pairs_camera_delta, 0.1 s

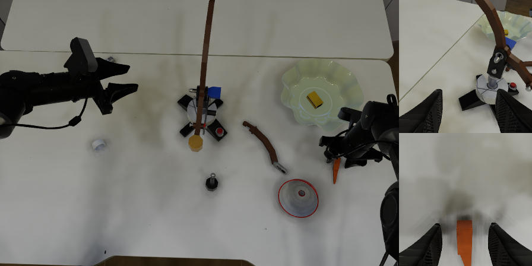R 360 70 884, -4 46 89, 95 28 -11, 38. L -155 -117 736, 81 -21 54, 44 83 -34, 44. Camera 863, 0 -38 -93

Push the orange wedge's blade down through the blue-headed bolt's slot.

R: position x=+0 y=-3 z=+1 rotation rx=+0.7 ry=+0.1 rz=+0.0 grip=+1 | L: position x=+0 y=+0 z=+0 grip=+1
